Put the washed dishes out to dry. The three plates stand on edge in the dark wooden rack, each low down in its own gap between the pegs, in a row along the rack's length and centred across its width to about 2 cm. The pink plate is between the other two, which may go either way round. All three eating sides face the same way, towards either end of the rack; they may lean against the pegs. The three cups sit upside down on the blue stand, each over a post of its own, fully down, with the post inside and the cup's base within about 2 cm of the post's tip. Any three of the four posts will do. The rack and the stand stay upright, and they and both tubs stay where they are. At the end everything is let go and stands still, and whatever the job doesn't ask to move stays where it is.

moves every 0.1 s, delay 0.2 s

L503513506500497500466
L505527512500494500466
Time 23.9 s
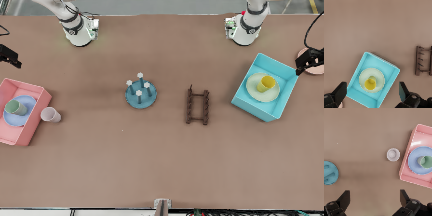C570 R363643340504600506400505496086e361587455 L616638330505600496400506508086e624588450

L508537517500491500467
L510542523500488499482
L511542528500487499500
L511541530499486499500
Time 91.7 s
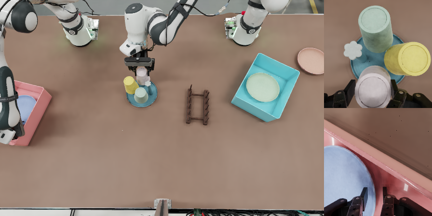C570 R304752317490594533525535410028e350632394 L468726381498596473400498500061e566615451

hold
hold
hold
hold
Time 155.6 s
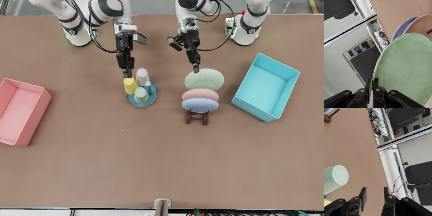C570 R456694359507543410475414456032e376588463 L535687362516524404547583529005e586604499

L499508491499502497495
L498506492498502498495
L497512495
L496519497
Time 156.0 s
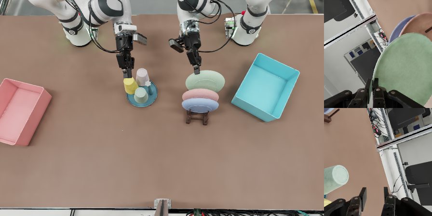C570 R456694359507543410475414456032e376588463 L536689361515524404549582528005e585605499

L497528499500501499495
L497532500
L497533499502501498495
L497530498504501498495
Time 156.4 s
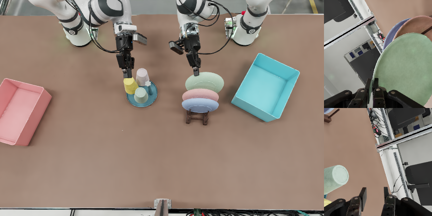C570 R456694359507543410475414456032e376588463 L536695362515524404549582528005e582607499

L497525496504501499495
L496520494504500500495
L494518494504500500495
L492516494504500500495
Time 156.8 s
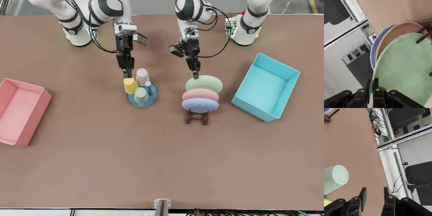C570 R456694359507543410475414456032e376588463 L537703362515526405551581530005e577610498

L491514494503501500495
L490513494503501501495
L490512494503501501495
L489512493503501500495
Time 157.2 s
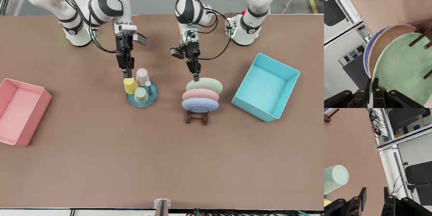C570 R456694359507543410475414456032e376588463 L538707361515529406551579533005e576610497

L489510494
L489507495
L489504495
L490504496
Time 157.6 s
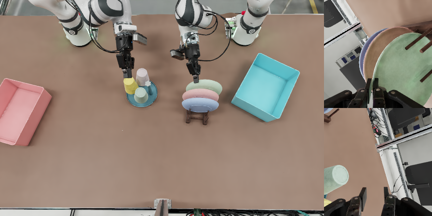C570 R456694359507543410475414456032e376588463 L538709361516531406551579535005e574611495

L490504496
L490504496
L491503497
L493503498
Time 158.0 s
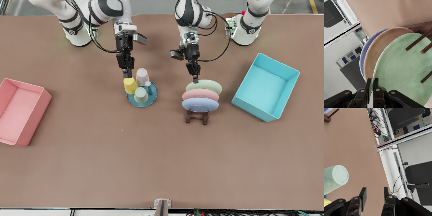C570 R456694359507543410475414456032e376588463 L537710360515531406551579535005e574611495

L496502499
hold
hold
hold
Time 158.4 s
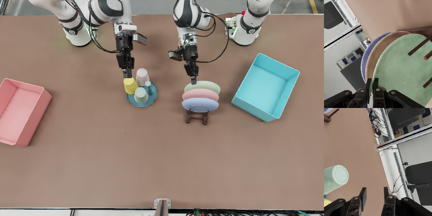C570 R456694359507543410475414456032e376588463 L535710359515532406552578534005e572612494

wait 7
L501500501500500501527
L501500501500500501527
L501500501500500501527
L503499500500499500516
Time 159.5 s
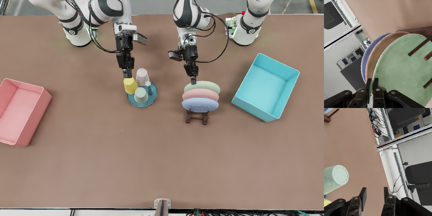C570 R456694359507543410475414456032e376588463 L535711359514532406552578535010e572612494

L503498500
L503498500
L503498500
L503498500
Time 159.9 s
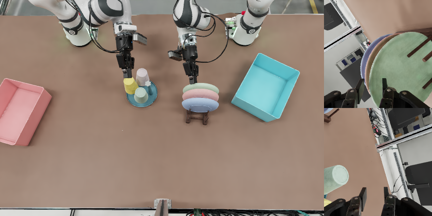C570 R456694359507543410475414456032e376588463 L535711360514533406552578535032e572612494

L502498500
L501499501
hold
hold
L498494516
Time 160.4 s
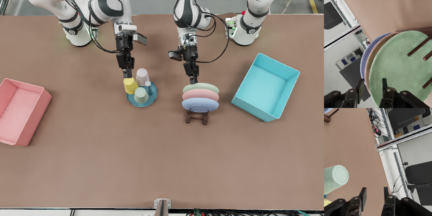C570 R456694359507543410475414456032e376588463 L535711359514532407551578535032e572612494

L496490529
L494488538
L495491533
L497479531
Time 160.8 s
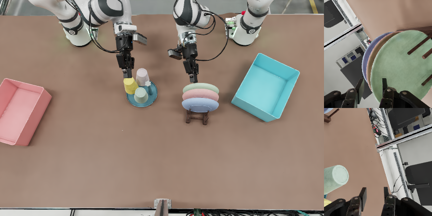C570 R456694359507543410475414456032e376588463 L535709363515531406551579534032e575611496

L499467528
L501470521503500500500
L501482515504500500500
L503498508505500500500
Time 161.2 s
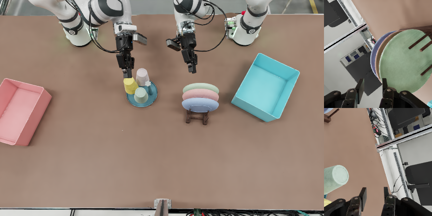C570 R456694359507543410475414456032e376588463 L533700372515528405551580532032e584606501

L503504502504499500500
L501504500
hold
L498501499
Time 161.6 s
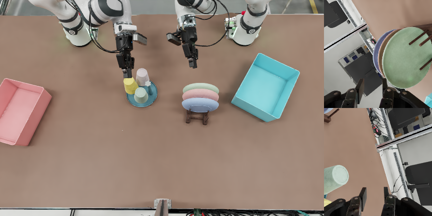C570 R456694359507543410475414456032e376588463 L533697375515531406551579534032e590602500

L498500499
L498500499
L498500499
L498500499
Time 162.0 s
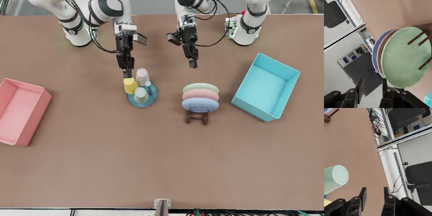C570 R456694359507543410475414456032e376588463 L534698375515532406551579535032e591601499

L497499498
L497498498
L498498498
L498499499
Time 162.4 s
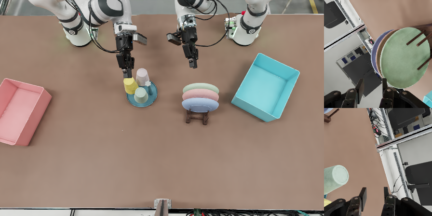C570 R456694359507543410475414456032e376588463 L534698375515533407551578536032e591601498

hold
hold
hold
hold
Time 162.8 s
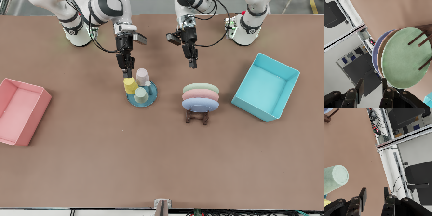C570 R456694359507543410475414456032e376588463 L533698375515533407551579536032e591601498

hold
hold
hold
hold
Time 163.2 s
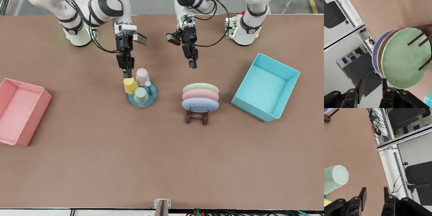C570 R456694359507543410475414456032e376588463 L533698375515533407551578536032e591601498

hold
hold
hold
hold
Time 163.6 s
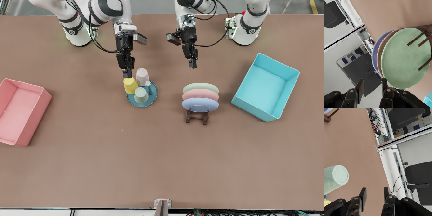C570 R456694359507543410475414456032e376588463 L533698375515533407551578536032e590601498

hold
hold
hold
hold
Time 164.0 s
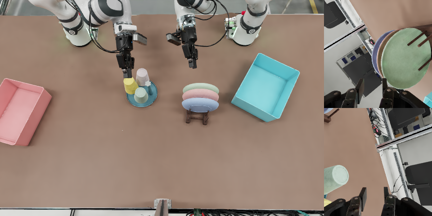C570 R456694359507543410475414456032e376588463 L533698375515533407551578536032e590601498

done
